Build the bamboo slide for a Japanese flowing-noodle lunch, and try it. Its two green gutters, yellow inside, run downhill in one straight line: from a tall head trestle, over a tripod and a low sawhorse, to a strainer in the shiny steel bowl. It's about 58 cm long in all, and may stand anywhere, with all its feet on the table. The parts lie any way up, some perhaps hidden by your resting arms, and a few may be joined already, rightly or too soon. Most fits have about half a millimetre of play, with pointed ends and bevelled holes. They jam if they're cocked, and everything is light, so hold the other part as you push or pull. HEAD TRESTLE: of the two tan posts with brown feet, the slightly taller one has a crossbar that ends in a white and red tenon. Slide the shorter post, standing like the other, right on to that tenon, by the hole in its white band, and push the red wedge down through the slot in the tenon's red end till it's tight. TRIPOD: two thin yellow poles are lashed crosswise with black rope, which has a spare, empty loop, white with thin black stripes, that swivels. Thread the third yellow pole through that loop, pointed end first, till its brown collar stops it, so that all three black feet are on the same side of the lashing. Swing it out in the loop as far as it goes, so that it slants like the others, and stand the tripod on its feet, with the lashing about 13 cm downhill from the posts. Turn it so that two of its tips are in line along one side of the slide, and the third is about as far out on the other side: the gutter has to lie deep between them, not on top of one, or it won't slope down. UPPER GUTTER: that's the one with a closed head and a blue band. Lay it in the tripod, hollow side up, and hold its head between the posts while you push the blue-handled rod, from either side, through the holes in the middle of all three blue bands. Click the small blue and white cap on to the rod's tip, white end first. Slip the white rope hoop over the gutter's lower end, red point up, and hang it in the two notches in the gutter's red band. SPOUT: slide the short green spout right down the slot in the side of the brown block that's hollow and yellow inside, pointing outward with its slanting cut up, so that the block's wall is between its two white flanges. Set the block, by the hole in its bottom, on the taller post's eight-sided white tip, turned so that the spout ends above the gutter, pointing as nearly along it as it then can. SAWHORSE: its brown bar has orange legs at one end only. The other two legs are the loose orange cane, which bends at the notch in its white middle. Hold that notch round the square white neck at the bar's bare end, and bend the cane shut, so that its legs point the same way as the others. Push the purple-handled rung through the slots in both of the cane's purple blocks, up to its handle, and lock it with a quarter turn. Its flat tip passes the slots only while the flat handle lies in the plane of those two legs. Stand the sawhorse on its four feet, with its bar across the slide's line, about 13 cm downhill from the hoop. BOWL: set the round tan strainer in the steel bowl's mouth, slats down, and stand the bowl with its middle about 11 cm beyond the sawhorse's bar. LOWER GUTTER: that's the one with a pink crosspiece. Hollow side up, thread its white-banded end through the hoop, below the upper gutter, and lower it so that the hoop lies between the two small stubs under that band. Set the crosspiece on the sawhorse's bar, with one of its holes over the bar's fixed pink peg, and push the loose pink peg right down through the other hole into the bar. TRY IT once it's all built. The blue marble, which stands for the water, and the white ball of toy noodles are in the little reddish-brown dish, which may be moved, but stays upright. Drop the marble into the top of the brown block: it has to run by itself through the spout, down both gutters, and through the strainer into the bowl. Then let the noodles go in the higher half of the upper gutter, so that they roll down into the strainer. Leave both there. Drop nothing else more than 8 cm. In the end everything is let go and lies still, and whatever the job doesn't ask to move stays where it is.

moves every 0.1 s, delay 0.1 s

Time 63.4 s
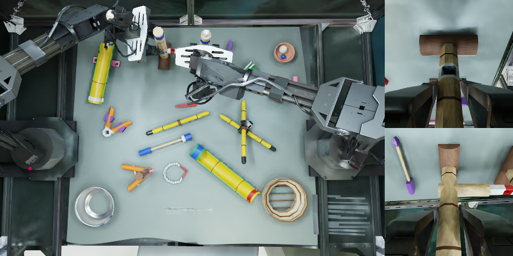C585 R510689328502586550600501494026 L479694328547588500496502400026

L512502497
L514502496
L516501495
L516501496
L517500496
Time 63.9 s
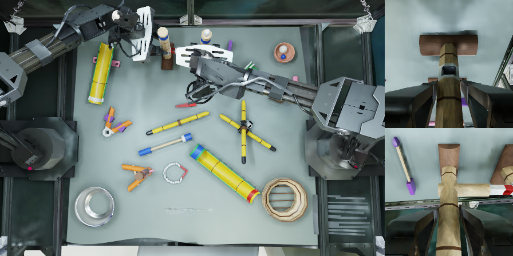C585 R511689328503587550600501493026 L483695328546589499496502400026

L516499497
L515500497
L515499497
L514499498
L514499497
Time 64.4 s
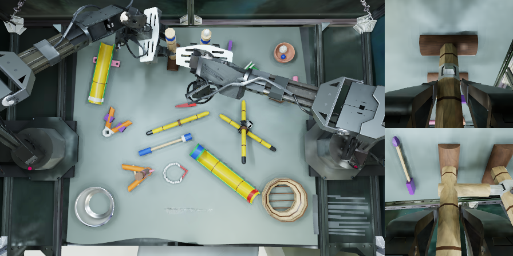C585 R511689328502587550600501494026 L488695327546589499495502400026

L511499498500501499500
L511500497
L512499498
L511500498
L508499498
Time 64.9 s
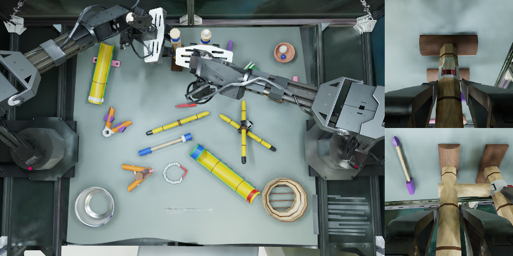C585 R510689328502586550600501494026 L491695327546589499495501400026

L506499498
L504498499
L504499499
L504499499
L504499499
L504499499
L504499499
L503499500
L503499499
L503499499
L503498499
L503499499
L503499499
L503498499
L503500499
L502499500
L503499499
L502499499
L500500500
L498501501500500501515
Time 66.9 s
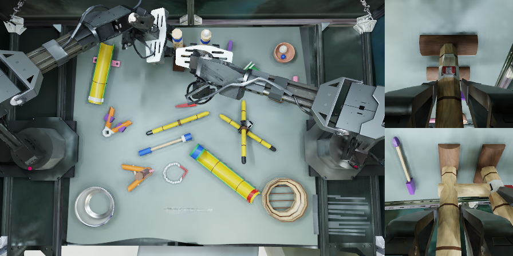C585 R510689328503586550600501494026 L491695327547589499495501400026

L496501501500500502515
L494504501500500502510
L492505502
L492506501
L492506501
L492505501
L492506500
L492506500
L492506500
L492505500
L492506500
L492505500
L492505500
L492505500
L492505500
L492505500
L493505499
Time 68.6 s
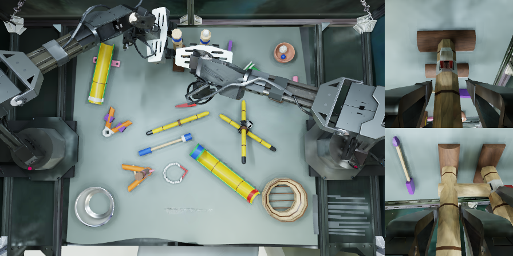C585 R510689328502586550600500495026 L492694327547588500495502400040

L495503501
L497501501
L497501501
L497501501
L498500501
L498500501
L497501501
L498500501
L498500501
L498500501
L498500501
L498500501
L495489501
L492479500500500499500
L488470501
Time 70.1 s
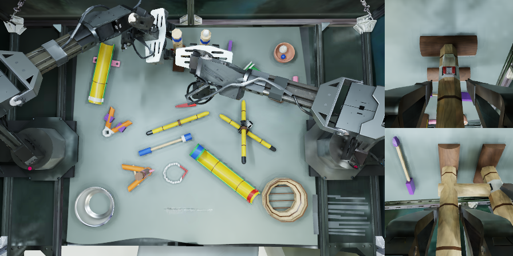C585 R510689328502586550600501494026 L490693326546589499494502400040

L486469502
L490480501
L495491500
L499497499
hold
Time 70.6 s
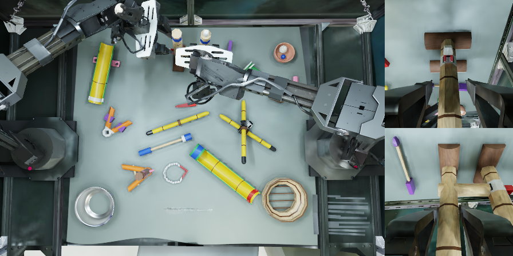C585 R510689328502586550600501494026 L487685327547588499494502400040

L500498500
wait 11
R500499500500500500516
R500500500499499499516
R500499500500500500514
R502499505
R502497507
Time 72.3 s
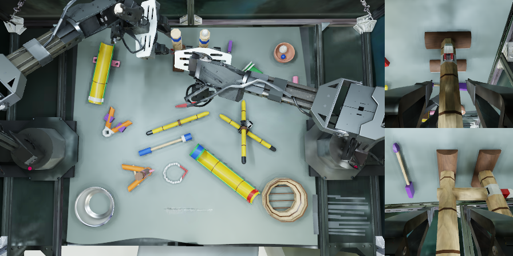C585 R509690326502587549600501495041 L487685327547588499494502400040

R503497508
R504498507
R503498508
R503497508
R504498507
R503497508
R504498507
R503497508
R504497508
R503497508
R503498508
R503497508
R503497508
R503497508
R503498507
R503498505
R502498505
R501499503
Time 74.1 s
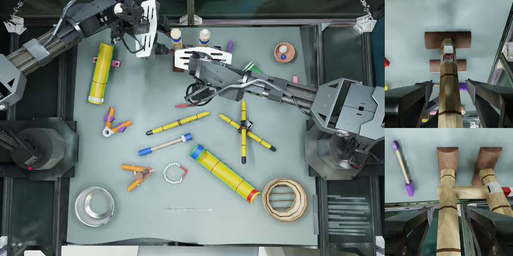C585 R510689327502587550600501494041 L487685327547588499495502400040

R501499502
hold
hold
R500498501
R501500502
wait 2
R500490495
R499480489
R498471484
R495464481
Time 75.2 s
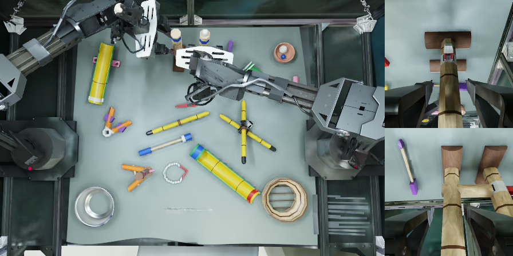C585 R511687326505587550600498493041 L487685327547588499495502400040

R493474482497502504500 L494487499
R493487484495506507500 L487472498500502500500
R495495486493510508500 L483463498
R494497487493511509500 L483461494502505499500
R494498487493511509500 L485460489503509499500
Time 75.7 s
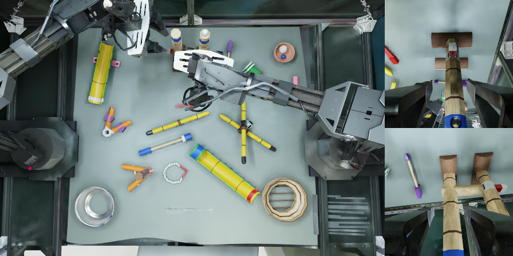C585 R510683319503590543599504484041 L481676325546589497492501400040

R495499488493511509500 L487461485504511499500
R495500488492512509500 L487465481504512499500
R495500488492512510500 L487466478505514499500
R495499489493512509500 L488471478504514499500
R495500489493512509500 L487474474503515499500
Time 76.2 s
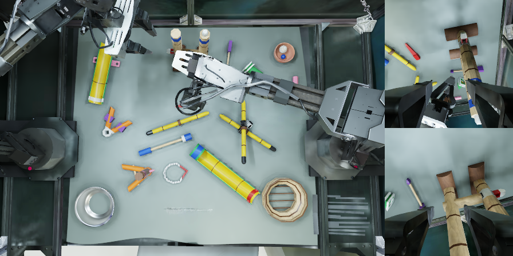C585 R509686314500595533594512467041 L474660316546588494473507404040

R495500487492512509500 L486476472503515500500
R497500488492511509500 L488480474503514500500
R497501488492512509500 L487483472503515500500
R497501487491513509500 L486484469503516500500
R497500488492511508500 L488486473503514500500
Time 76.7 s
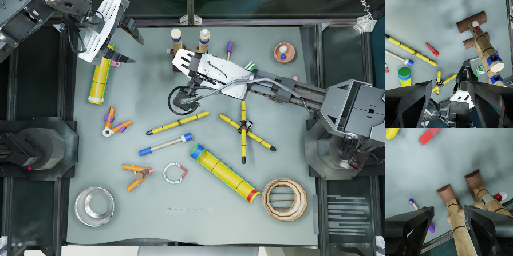C585 R507689310494597522585517449041 L467649306546588490453514413040

R497501488492512509500 L487486472503515500500
R497502486491513509500 L486486470503517500500
R498501488492512508500 L488489473502515500500
R497501488492512508500 L487490472502515500500
R497501486491513510500 L484490471502516500500
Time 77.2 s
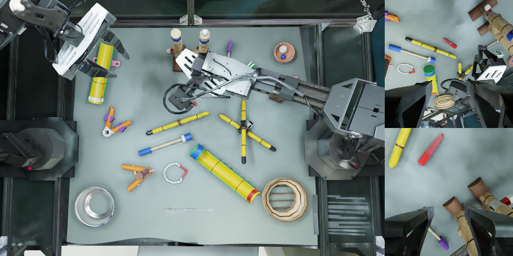C585 R507692305487598513573518434041 L460642295544588486436520425040

R497500488493511509500 L487493475502514500500
R496500488492512509500 L486494473502515500500
R496501486491513509500 L484493471503517500500
R497500489492511508500 L487495475502515501500
R497500488492512508500 L486497474502515500500
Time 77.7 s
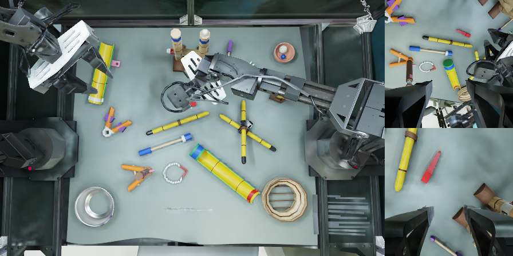C585 R506695300477597504557517420041 L452635282542589481421526444040

R496501486491514510500 L483498471502517500500
R496500488492512508500 L487500476501514500500
R496501487492512509500 L488507473501515501500
R496502486490515510500 L489514470502517501500
R496500489492511508500 L493512476501513501500
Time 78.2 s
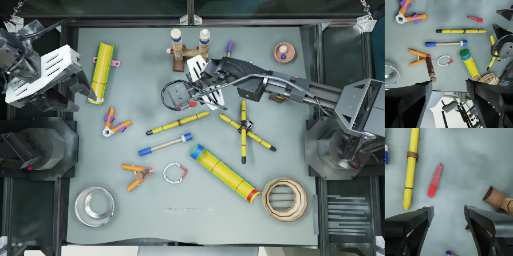C585 R505698295467594498542513410041 L445635271540589477412530463040

R496499490493510507500 L501522482500509501500
R497500491493511507500 L506531487500506502500
R497500490493511507500 L509533486500505502500
R497499492494509506500 L508528489499504502500
R496501490493511508500 L506518494499503502500
